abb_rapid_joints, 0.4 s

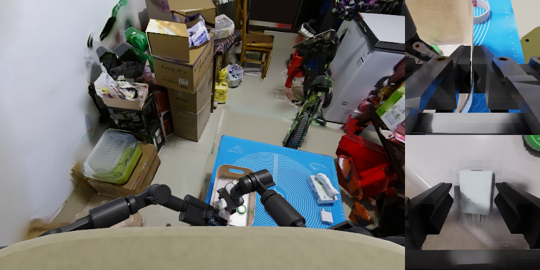R joints -74 102 74 -49 -5 55 80, 470 -105 31, 19 11 -98, -85 -48 -22, 47. L joints -102 -100 145 -54 -58 42 84, 355 -84 113, -11 -76 -64, -97 22 -11, 3. Torso joints 62. Base. Camera 121 0 969, 64 0 -77, 0 -100 0
T_ROB_R: MoveAbsJ [-74.1,102.2,74.4,-48.9,-4.9,55.4,80.5], vmax, fine, tool0;
T_ROB_R: g_MoveTo 46.6;
T_ROB_L: MoveAbsJ [-102.3,-100.3,145.0,-54.1,-57.7,42.0,84.0], vmax, fine, tool0;
T_ROB_L: g_MoveTo 2.5;
Set_torso [62.0];
Set_base [0.0,0.0,0.0];

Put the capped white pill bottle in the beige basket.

T_ROB_R: MoveAbsJ [-74.2,100.4,69.7,-54.8,-2.3,61.1,83.2], vmax, fine, tool0;
T_ROB_R: g_MoveTo 47.7;
T_ROB_L: g_MoveTo 0.0;
Set_base [-0.2,0.0,0.0];
